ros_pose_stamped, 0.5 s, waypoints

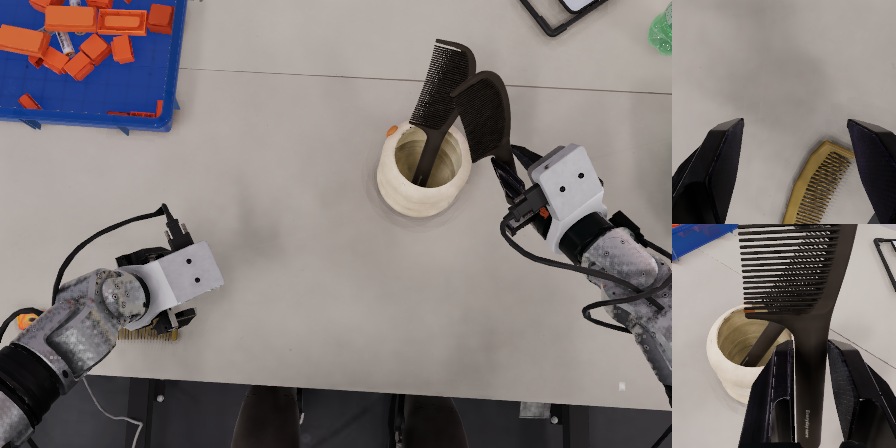R 362 -105 171, 71 56 -44, 65 -76 8, 19. L 205 231 70, 22 -19 -96, -88 -47 -11, 59. Camera 142 47 835, 20 2 -98, 11 -99 0
right_pose: {position: {x: 0.3619, y: -0.1049, z: 0.1712}, orientation: {x: -0.787, y: -0.315, z: -0.509, w: 0.150}}
right_gripper: {position: 0.0187}
left_pose: {position: {x: 0.2051, y: 0.2313, z: 0.0698}, orientation: {x: 0.844, y: -0.515, z: 0.147, w: 0.026}}
left_gripper: {position: 0.0586}

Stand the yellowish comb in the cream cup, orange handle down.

right_pose: {position: {x: 0.3962, y: -0.0520, z: 0.2166}, orientation: {x: -0.746, y: -0.177, z: -0.617, w: 0.176}}
right_gripper: {position: 0.0001}
left_pose: {position: {x: 0.1514, y: 0.3310, z: 0.0483}, orientation: {x: 0.749, y: -0.663, z: 0.004, w: 0.003}}
left_gripper: {position: 0.0598}
